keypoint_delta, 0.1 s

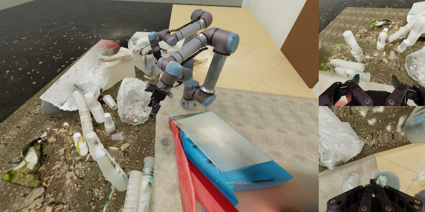R 13 817 1407, 25 97 -3, 38 -7 92, 2. L -56 686 664, -44 89 -14, -10 11 99, 88. Camera 1171, 0 69 72, 100 0 0

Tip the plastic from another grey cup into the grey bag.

R447463451539482471526490465 L500500500501499496500500505
